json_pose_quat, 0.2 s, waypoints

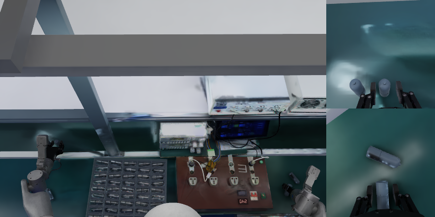R 313 -573 22, 41 -21 -89, -52 -85 -4, 35. L 513 541 64, 85 2 -53, 2 -100 0, 35. Camera 47 39 1351, 46 -1 -89, 0 -100 1
{"right": {"position": [0.313, -0.573, 0.022], "rotation": [0.047, 0.934, -0.267, 0.232], "gripper": 0.035}, "left": {"position": [0.513, 0.541, 0.064], "rotation": [0.008, -0.876, -0.009, -0.482], "gripper": 0.035}}

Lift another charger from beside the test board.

{"right": {"position": [0.316, -0.573, 0.018], "rotation": [0.049, 0.934, -0.266, 0.234], "gripper": 0.032}, "left": {"position": [0.486, 0.542, 0.089], "rotation": [0.009, -0.876, -0.010, -0.482], "gripper": 0.036}}
